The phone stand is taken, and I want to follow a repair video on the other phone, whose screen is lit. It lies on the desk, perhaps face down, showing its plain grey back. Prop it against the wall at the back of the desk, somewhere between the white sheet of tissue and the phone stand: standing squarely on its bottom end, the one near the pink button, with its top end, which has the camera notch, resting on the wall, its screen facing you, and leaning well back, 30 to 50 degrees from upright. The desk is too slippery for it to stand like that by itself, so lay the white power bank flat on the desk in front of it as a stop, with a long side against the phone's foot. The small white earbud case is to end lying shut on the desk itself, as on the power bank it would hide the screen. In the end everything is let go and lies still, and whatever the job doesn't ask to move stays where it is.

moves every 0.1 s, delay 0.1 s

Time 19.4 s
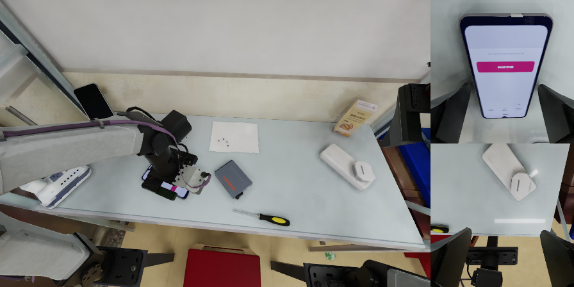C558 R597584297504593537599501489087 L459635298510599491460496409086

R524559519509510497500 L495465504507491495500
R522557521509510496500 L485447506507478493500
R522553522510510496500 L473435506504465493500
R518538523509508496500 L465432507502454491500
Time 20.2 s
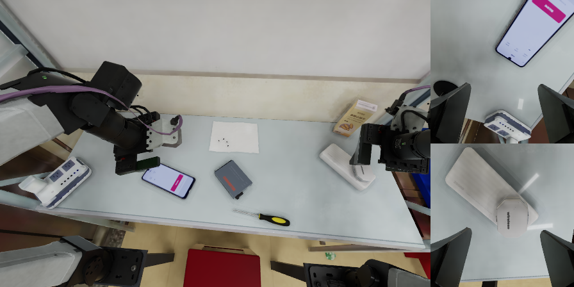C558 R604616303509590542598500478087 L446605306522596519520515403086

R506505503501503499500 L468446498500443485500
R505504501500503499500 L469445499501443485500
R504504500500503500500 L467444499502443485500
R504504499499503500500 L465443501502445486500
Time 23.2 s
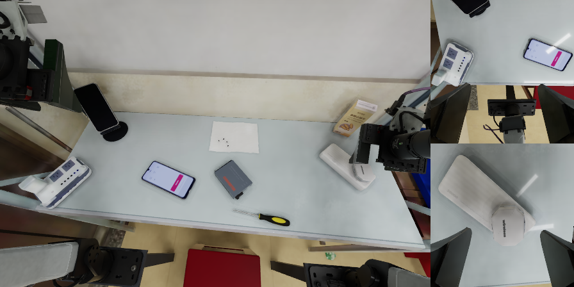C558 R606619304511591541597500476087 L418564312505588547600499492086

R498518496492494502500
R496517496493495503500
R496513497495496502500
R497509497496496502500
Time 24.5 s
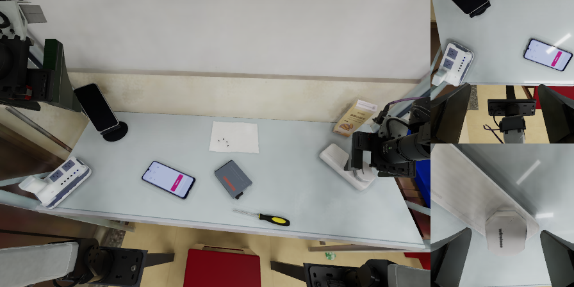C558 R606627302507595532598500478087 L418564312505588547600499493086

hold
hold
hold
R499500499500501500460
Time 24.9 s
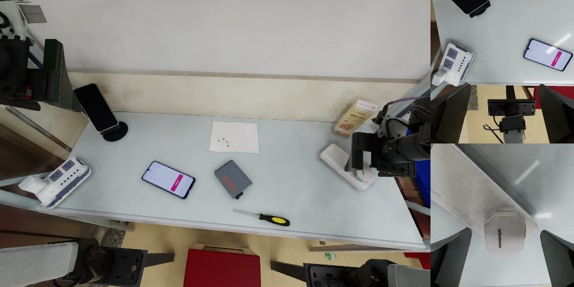C558 R606627302507595532598499480087 L418564312505588547600499493086

R499500499500501500460
R499500499500501501460
R499500499500501501460
R499500499500501500460
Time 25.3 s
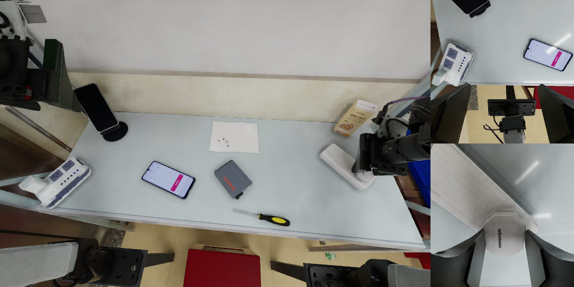C558 R606627302507595531598499480048 L418564312505588547600499493086

R498500499500501500460
R498500499500501500460
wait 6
R497489501501500501490
R495479503503499501490
R491466502504495502490
R487453503505492502490
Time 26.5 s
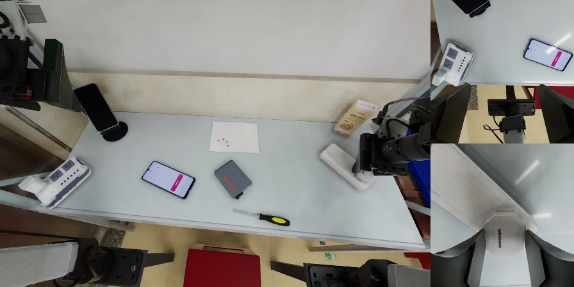C558 R606627301507595531598499480047 L418564312505588547600499493086

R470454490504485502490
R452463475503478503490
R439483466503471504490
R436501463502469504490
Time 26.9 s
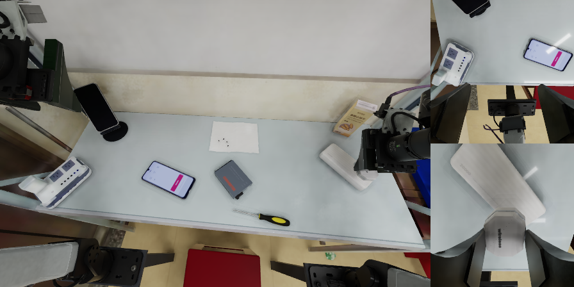C558 R598616298504593536600499492042 L418564312505588547600499493086

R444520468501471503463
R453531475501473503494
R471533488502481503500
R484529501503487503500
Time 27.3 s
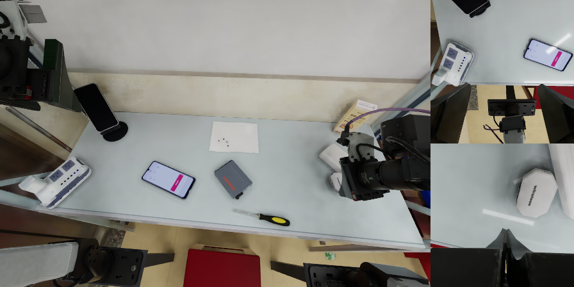C558 R581625283492595529598502520000 L418564312505588547600499493086

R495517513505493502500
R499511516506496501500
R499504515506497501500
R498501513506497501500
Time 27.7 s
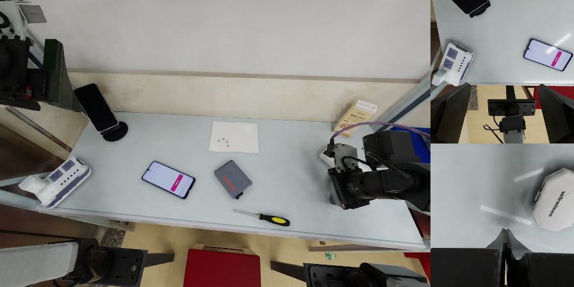C558 R579633282490596528597503524000 L418564312505588547600499493086

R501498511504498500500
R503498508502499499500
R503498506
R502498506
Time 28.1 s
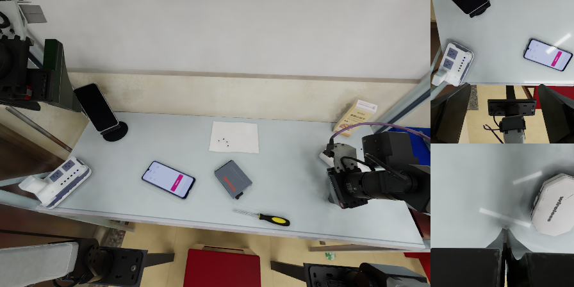C558 R579634283491595530597502524000 L418564312505588547600499493086

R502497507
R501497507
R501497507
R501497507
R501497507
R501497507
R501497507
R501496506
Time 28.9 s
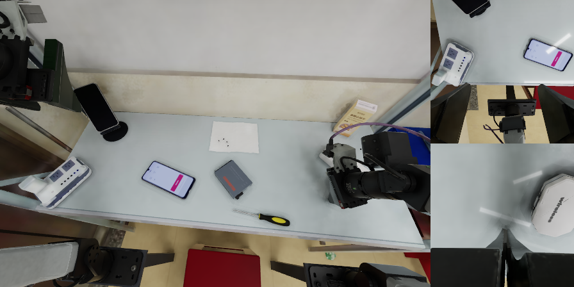C558 R579634283490595529597502525000 L418564312505588547600499493086

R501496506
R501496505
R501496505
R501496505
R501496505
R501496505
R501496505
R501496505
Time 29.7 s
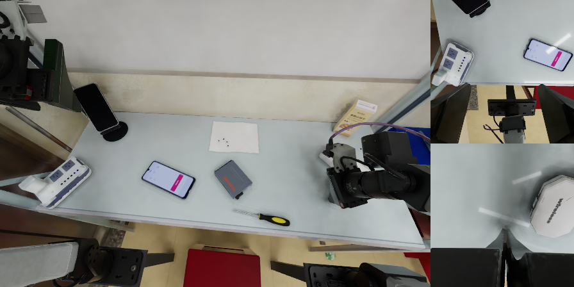C558 R580634283491595529597502525000 L418564312505588547600499493086

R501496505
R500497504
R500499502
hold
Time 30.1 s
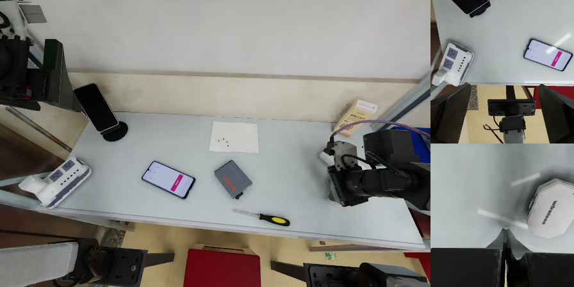C558 R580633284491595531597501525000 L418564312505588547600499493086

hold
R500480500504504500540
R501460499508508500540
R515459511518517500540
R529470520525525501522
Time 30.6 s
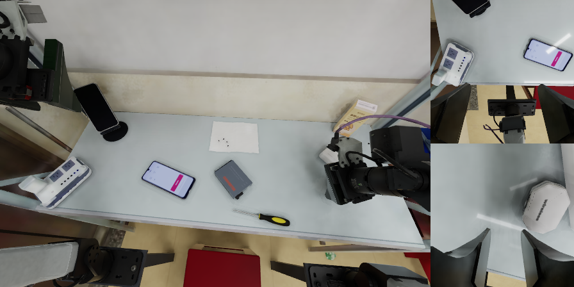C558 R580627287492592539597499523041 L418564312505588547600499493086

R531496518520525502516
R523512518515519502506
R511514514511512502500
R507509512509508502500
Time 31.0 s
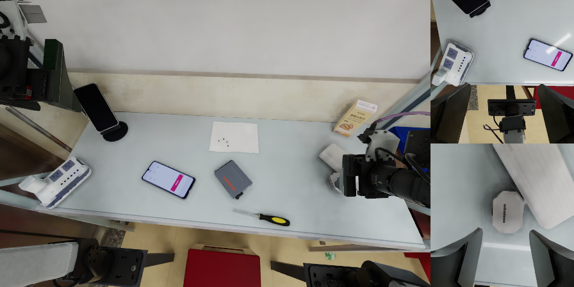C558 R589623292502583556600497502059 L418564312505588547600499493086

R504506509506505502500
R501505505503504502500
R499506501502503502500
R498506499501503502500
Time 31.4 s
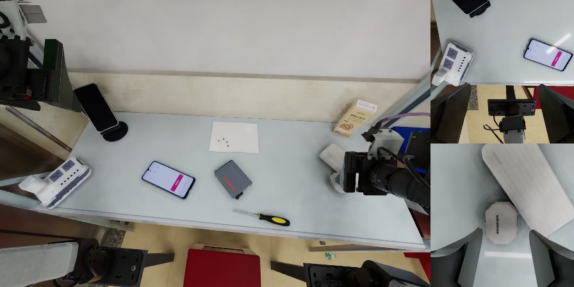C558 R591624295504580560600496498059 L418564312505588547600499493086

R498506498
R497506498
R497507497
R497507497
R497507497
R497507497
R497507497
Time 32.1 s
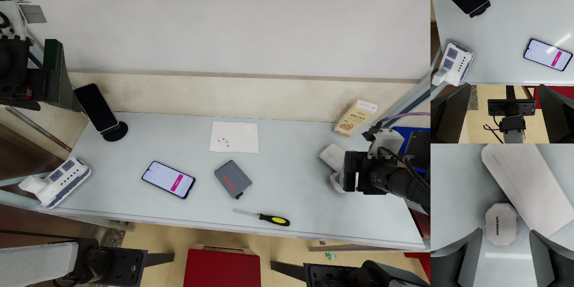C558 R591624295504579561600497497059 L418564312505588547600499493086

R498505498
hold
hold
hold
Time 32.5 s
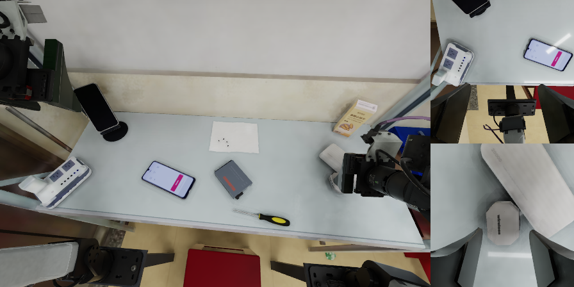C558 R591625294504580560600498496059 L418564312505588547600499493086

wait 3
R499502498498499499500
R499505496497498499500
R499506495496498498500
R499508494495497498500
R498510492494496497500
R499511492493496497500
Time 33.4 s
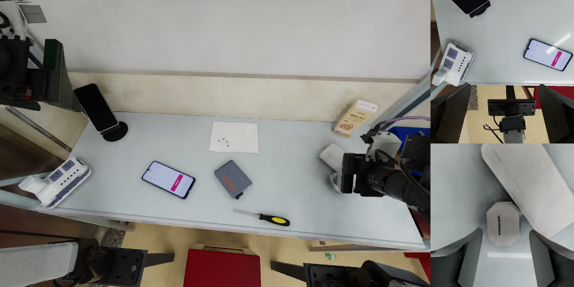C558 R591626294504580560600498496059 L418564312505588547600499493086

R499513491493495498500
R499513491492495498500
R499513491493495498500
R499513492492496499500
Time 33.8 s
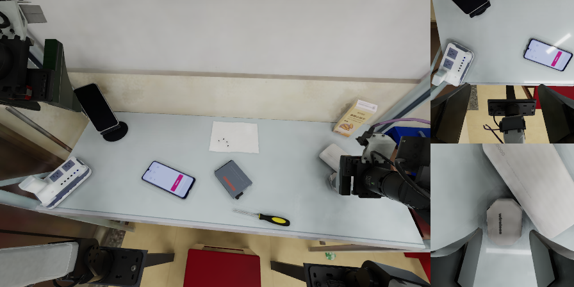C558 R590628293504582558600497498059 L418564312505588547600499493086

R499513492492497499500
R499512492492497500500
R500511493493498500500
R500511493492498500500
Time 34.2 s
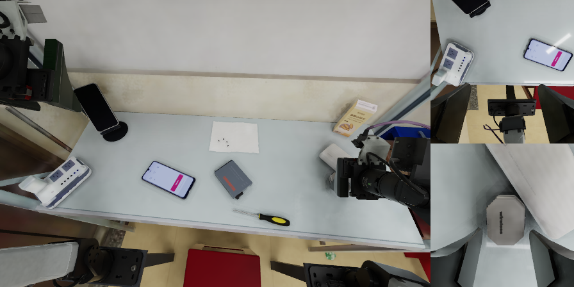C558 R590631292503584554600498498059 L418564312505588547600499493086

R500511494493498500500
R500510494493498500500
R500509494493498500500
R500508494494498500500
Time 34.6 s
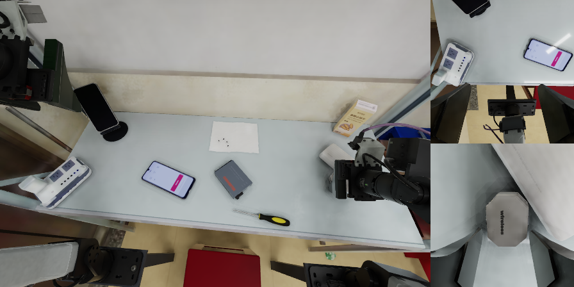C558 R590634291502587549600499498059 L418564312505588547600499493086

R500508494494498500500
R500500500500500500500
hold
R500499499
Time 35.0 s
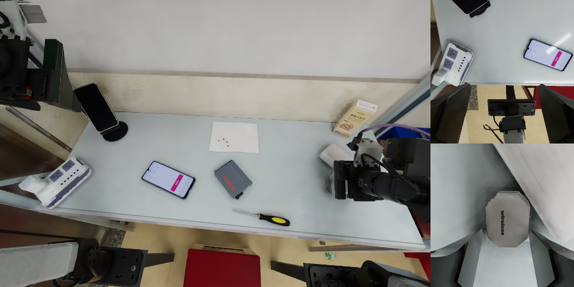C558 R590634291502587548600499498059 L418564312505588547600499493086

hold
hold
hold
R500500498499500500460
R500500498499500500460
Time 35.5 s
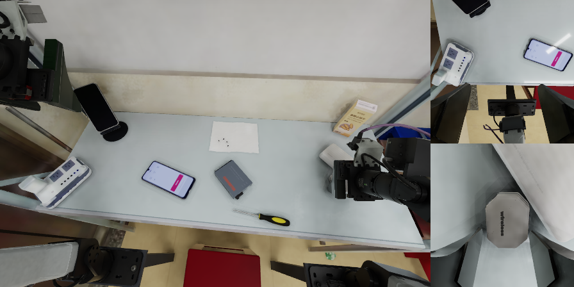C558 R590634291502587549600499498053 L418564312505588547600499493086

R500500498499500500460
R499500498499499500460
R499500498499499500460
hold
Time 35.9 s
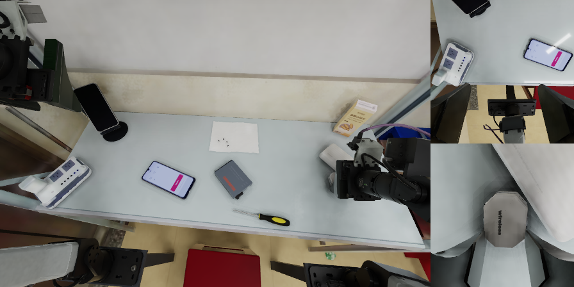C558 R590634291502587549600499498047 L418564312505588547600499493086

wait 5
R499494498499499499490
R499488498498497498490
R495479494499490499490
R492471494500483500490
R484478479500472501490
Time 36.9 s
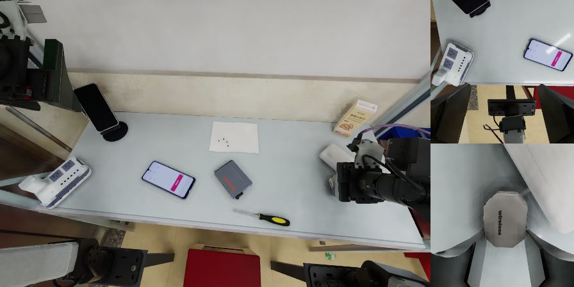C558 R589632288501589546600498502047 L418564312505588547600499493086

R476491464498463504490
R477506466498464504490
R479518475499467504490
R483523485497475504490
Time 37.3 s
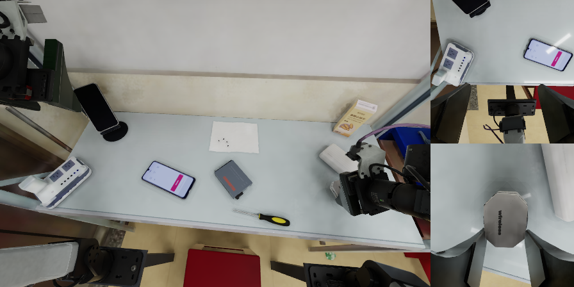C558 R585628281488588546595497530047 L418564312505588547600499493086

R487521492497483504490
R492514498499490503490
R496509501500495502490
R497502506504498502490
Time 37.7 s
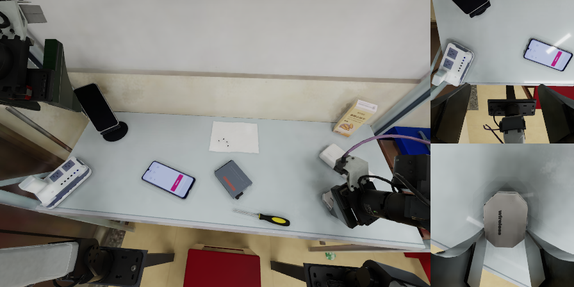C558 R583634277480590539590501544047 L418564312505588547600499493086

R496499507505500504490
R496499507504500504490
R496499506504500503490
R496499506503499503490
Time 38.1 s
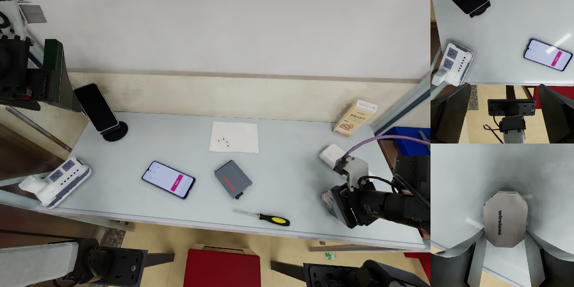C558 R582634277480589540590500544047 L418564312505588547600499493086

R496499506503499503490
R496499506503499503490
R496499506503499503490
R496499506503499503490
R496499506503499503490
R496499506503499503490
R497500505503499502490
R498500503
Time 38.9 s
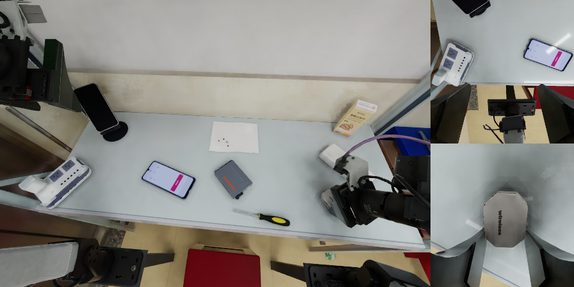C558 R582633278478588542589501545047 L418564312505588547600499493086

hold
hold
hold
hold
R500500499499500500540
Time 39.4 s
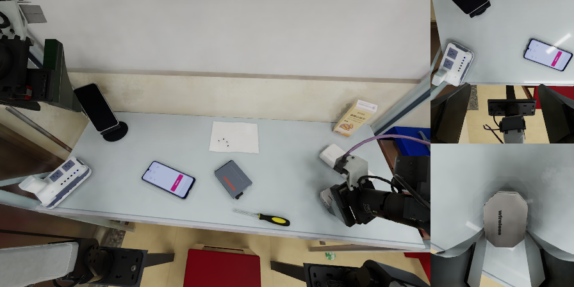C558 R581634278477588543589501546047 L418564312505588547600499493086

R500500498499500499540
R500500498499500499535
hold
R502497499501500498500
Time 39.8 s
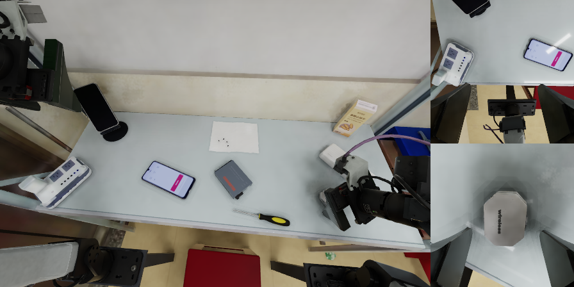C558 R581633278477587543589501546086 L418564312505588547600499493086

R502494500502499497500
R504479504510499494500
R506467506516499492500
R515453516515497496500
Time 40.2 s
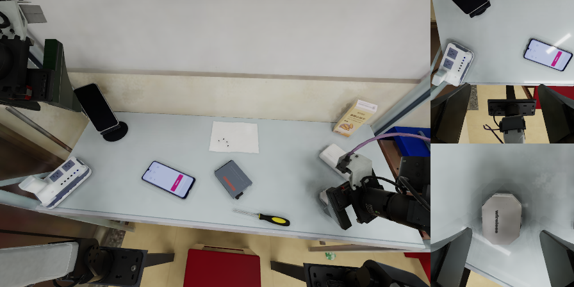C558 R582630280479584550589495545086 L418564312505588547600499493086

R523447524510494500500
R528459546507489505500
R525475562508483508500
R513506563507480511500
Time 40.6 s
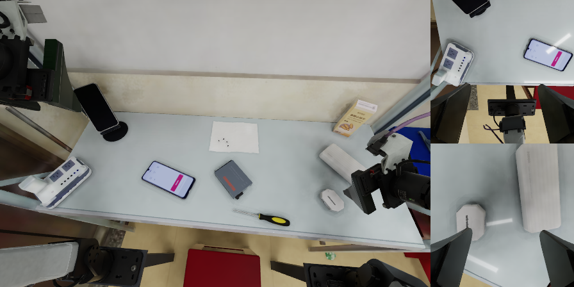C558 R591615290479577561588488546086 L418564312505588547600499493086

R509521564509482511500
R508516554513487505500
R512504548515493500500
R513493538515497497500
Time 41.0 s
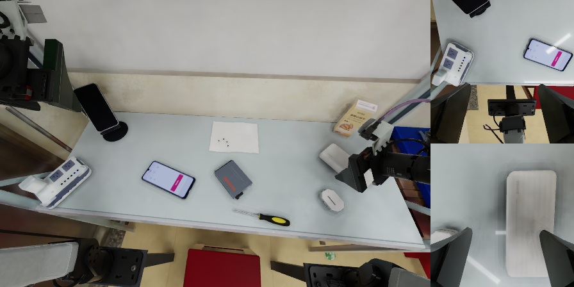C558 R593625304461573556582500557086 L418564312505588547600499493086

R512490530512498497500
R508492520507499498500
R506494514504499499500
R505495511503499500500
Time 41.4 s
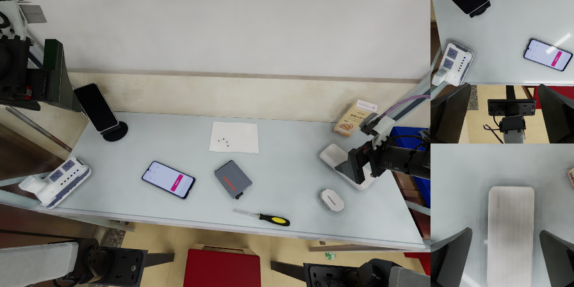C558 R595624311462568562581492558086 L418564312505588547600499493086

R504496510
R504496509
R504496509
R504496508
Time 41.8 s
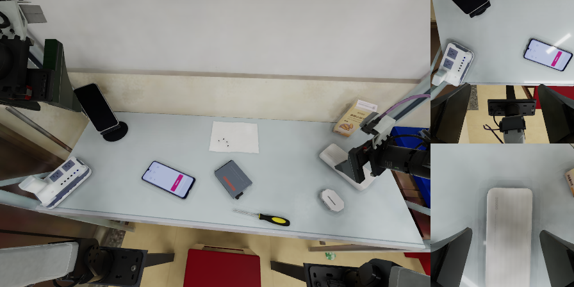C558 R595624311462568563581492558086 L418564312505588547600499493086

R504496508
R504497508
R504497508
R504497508
R504497508
R503497508
R503497506
R502497505
R502497505
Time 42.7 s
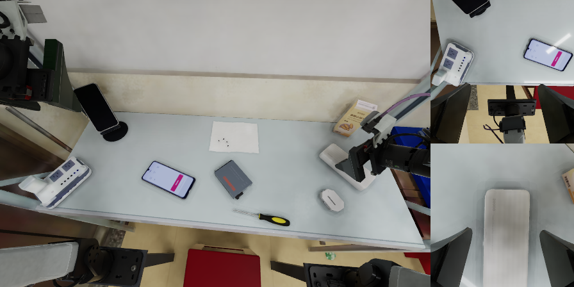C558 R596623312462567563581492558086 L418564312505588547600499493086

R502497505
R502497505
R502497505
R502498504
R501500502
hold
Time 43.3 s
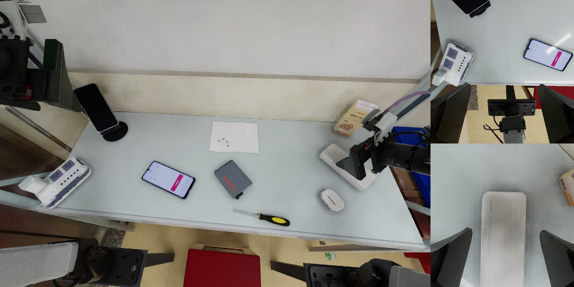C558 R596623313461567564581491558086 L418564312505588547600499493086

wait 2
R501504499498501500500
R502508497495502500500
R501516496493501502500
R500522495491501503500
R498527491490501503500
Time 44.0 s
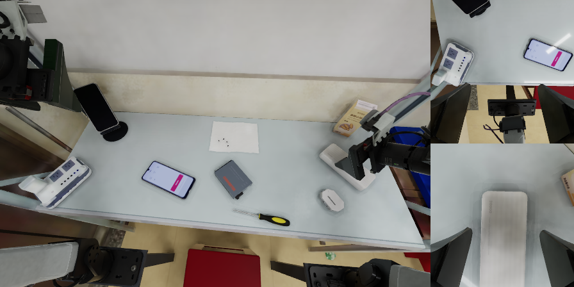C558 R596625313460568562581494559086 L418564312505588547600499493086

R496526489490500503500
R497520490492500502500
R497517491493500501500
R499508495496501501500
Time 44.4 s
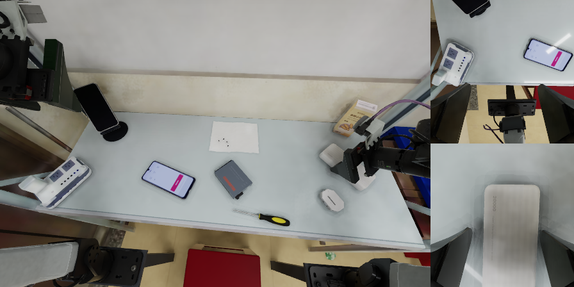C558 R595632312457571557581502559086 L418564312505588547600499493086

R502501499499501500500
R502499500
hold
hold
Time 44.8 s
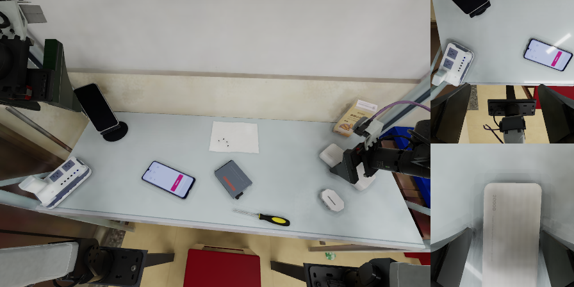C558 R595632312457571556581502559086 L418564312505588547600499493086

R500501498
R500501498
R500501498
R500501498
R500501498
R500501498
R500501498
R500501498
R500501498
R500501498
R500501498
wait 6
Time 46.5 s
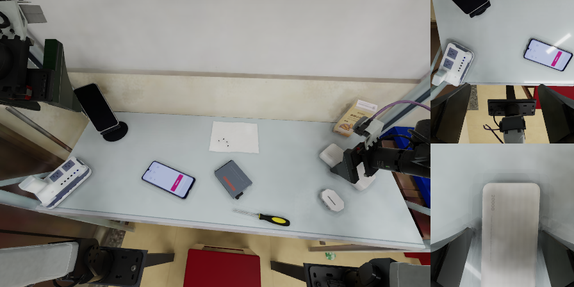C558 R596632312458571556581502559086 L418564312505588547600499493086

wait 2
R499500499499500501460
R499500499499500501460
R499500498499500501460
R498500499500500501460
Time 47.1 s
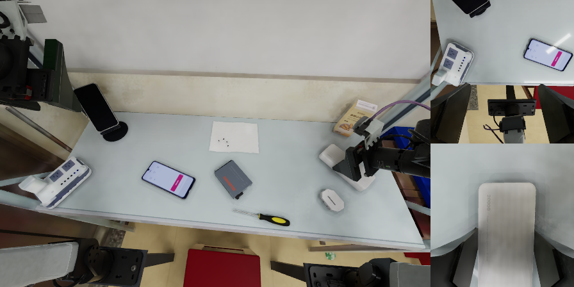C558 R596632312458571556581501558065 L418564312505588547600499493086

R498500499500500501460
R498500498499500501460
R498500498
R498500498
R498500498
R498500498
R498494501501500501490
R499487504503499501490
R492470507504498501490
R484452510506496501490
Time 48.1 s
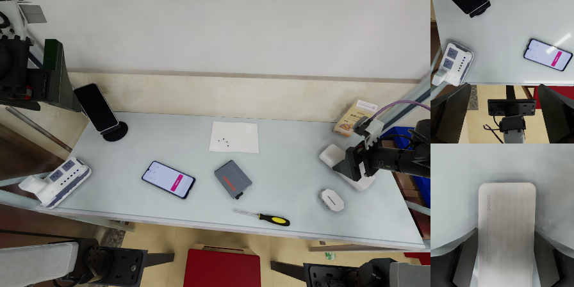C558 R596632312458571556581502558066 L418564312505588547600499493086

R460444516507493500490
R439440525510489500490
R422451527510487501490
R417463525508488502490
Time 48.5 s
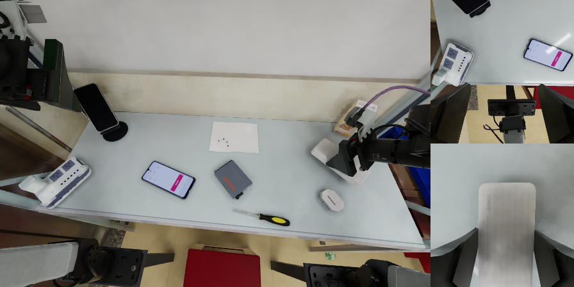C558 R582622313453572552576502566066 L418564312505588547600499493086

R420471525508489502490
R421470531511490502490
R421467538514489503490
R418466543515488504490
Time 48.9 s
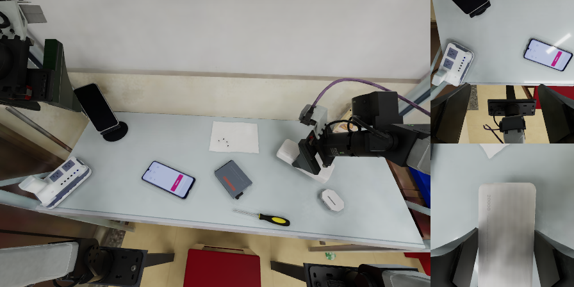C558 R555620312444573539563506578066 L418564312505588547600499493086

R415468545515487504490
R412470542514487505490
R410470540514486506490
R409469539514485507490
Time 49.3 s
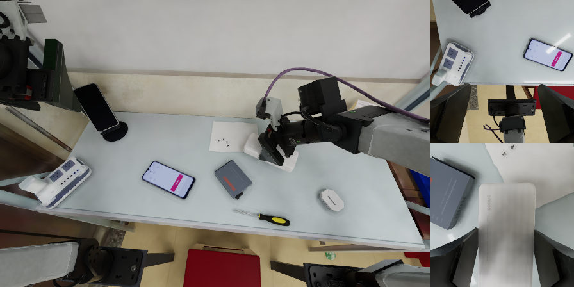C558 R529618317438573530548505588066 L418564312505588547600499493086

R407468538514485508490
R406468535513485508490
R406468531512485508490
R407470527510485507490
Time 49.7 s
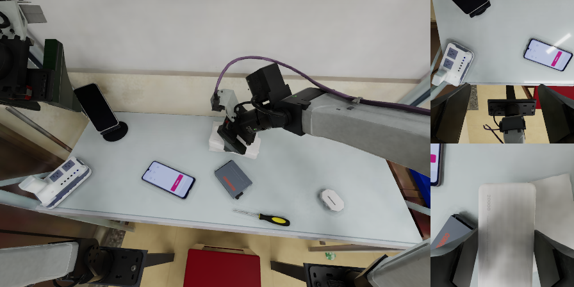C558 R501615324432570522532502595066 L418564312505588547600499493086

R410474523509487506490
R413476521508487506490
R416479520509489507490
R418480521510490508490
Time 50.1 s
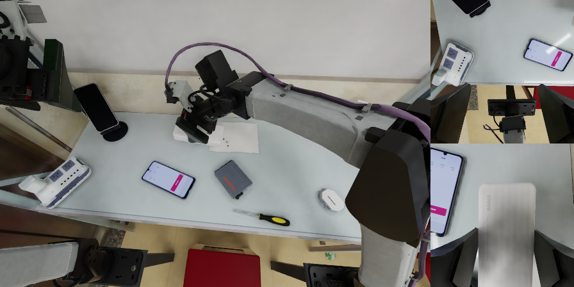C558 R474612329428568514518499598066 L418564312505588547600499493086

R435492517509492508490
R450503514508494507490
R475512506504496503490
R487512503502497501490
